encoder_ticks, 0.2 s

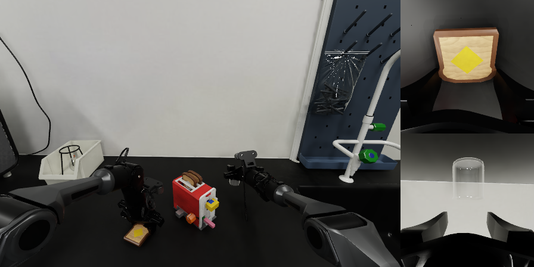R joints 10 148 -115 -30 -12 28, 688 -170 86, 93 25 -26, -26 97 0, 64. L joints -17 129 -100 -1 60 8, 450 166 16, 19 -9 -98, 44 90 0, 67. Camera -1 -16 531, 92 0 -39, 0 -100 0
2164,3730,741,1711,1915,2368,64,1853,3516,911,2037,2728,2142,67

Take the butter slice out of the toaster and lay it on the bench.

2166,3732,742,1716,1914,2363,64,1853,3517,910,2038,2725,2145,27
